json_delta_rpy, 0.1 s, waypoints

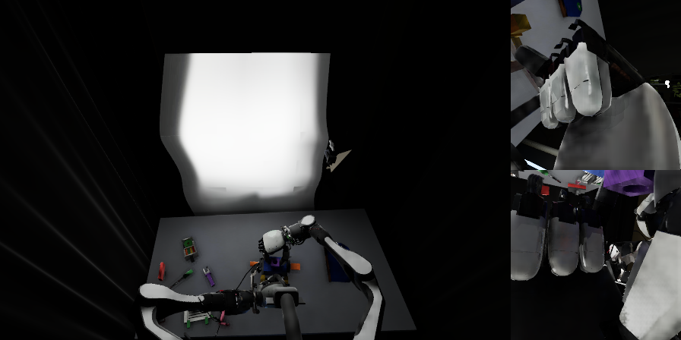R 417 -34 130, -63 8 -77, -11 -99 -1, 34, tips 30 105 75, 33 45 81, 25 75 10, 40 75 -2, 55 74 -17. L 328 -22 123, 26 -17 -95, -15 -98 14, 20, tips 35 -97 69, 35 -50 70, 16 -73 11, 31 -72 -4, 44 -72 -18. Camera -56 55 1193, 70 -2 -71, -4 -100 -2

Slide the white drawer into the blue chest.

{"right": {"position": {"x": 0.0, "y": 0.1, "z": 0.0}, "rotation": {"roll": -0.2, "pitch": -0.2, "yaw": 0.3}, "grip": 0.00, "thumb": {"thumb_x": 0.1, "thumb_y": -0.1, "thumb_z": -0.1}, "index": {"index_x": 0.0, "index_y": 0.1, "index_z": 0.0}}, "left": {"position": {"x": 4.0, "y": 23.1, "z": 8.4}, "rotation": {"roll": 0.8, "pitch": -0.4, "yaw": 0.1}, "grip": 0.28, "thumb": {"thumb_x": 0.1, "thumb_y": 1.3, "thumb_z": -0.4}, "index": {"index_x": -0.1, "index_y": -1.4, "index_z": -0.6}}}
